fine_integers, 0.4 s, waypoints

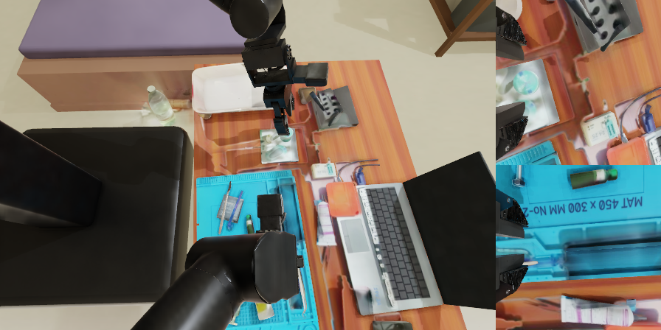R 426 -187 58, 24 4 -97, 97 -3 24, 20. L 469 198 91, 34 -9 -94, -25 -97 0, 52. Camera 335 -202 714, 1 39 -92, 100 -3 0
42589,-18738,5825,21362,20858,3058,2015,46864,19761,9120,30238,-3885,5427,5246

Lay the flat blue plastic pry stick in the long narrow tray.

32357,-5308,6442,26183,18645,2206,2472,46565,19684,8958,30237,-3876,5352,5360
